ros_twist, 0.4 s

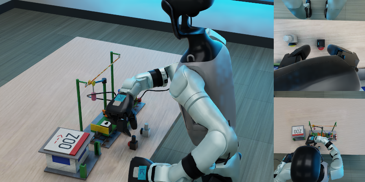R 200 47 66, -34 -2 -94, -5 100 0, 37, tips -12 59 127, -12 104 125, -47 42 56. L 61 185 58, -7 -82 -57, 100 -7 -1, 27, tips 11 62 126, 11 97 129, 46 40 54. Camera -291 1056 861, 37 -79 -50, -91 -42 0

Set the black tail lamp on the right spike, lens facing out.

right_twist: {linear: {x: -0.010, y: 0.005, z: -0.052}, angular: {x: 0.00, y: 0.00, z: 0.00}}
right_gripper: {position: 0.044}
right_thumb: {thumb_x: 0.000, thumb_y: 0.000, thumb_z: 0.000}
right_index: {index_x: 0.000, index_y: 0.000, index_z: 0.000}
right_middle: {middle_x: 0.000, middle_y: 0.000, middle_z: 0.000}
left_twist: {linear: {x: 0.000, y: 0.000, z: 0.000}, angular: {x: 0.00, y: 0.00, z: 0.00}}
left_gripper: {position: 0.034}
left_thumb: {thumb_x: 0.000, thumb_y: 0.000, thumb_z: 0.000}
left_index: {index_x: 0.000, index_y: 0.000, index_z: 0.000}
left_middle: {middle_x: 0.000, middle_y: 0.000, middle_z: 0.000}
